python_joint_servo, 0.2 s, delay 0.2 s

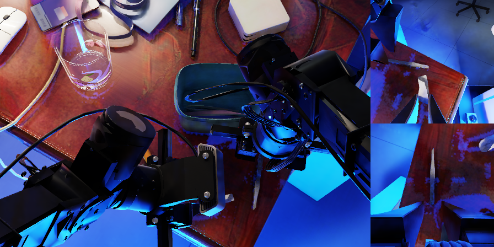R joints 24 118 91 -60 1 33, 364 -142 27, 1 0 -100, 16 99 0, 23. L joints -37 111 62 0 39 37, 295 -62 50, 1 -81 -58, -100 -2 1, 12. Camera 159 -5 689, 36 -3 -93, 1 -100 4
right.servo_j([0.411, 2.065, 1.580, -1.048, 0.023, 0.576])
right.gripper.move(0.023)
left.servo_j([-0.648, 1.944, 1.083, 0.007, 0.675, 0.638])
left.gripper.move(0.012)

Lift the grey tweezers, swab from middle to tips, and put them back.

right.servo_j([0.409, 2.090, 1.552, -1.002, 0.022, 0.579])
right.gripper.move(0.024)
left.gripper.move(0.007)
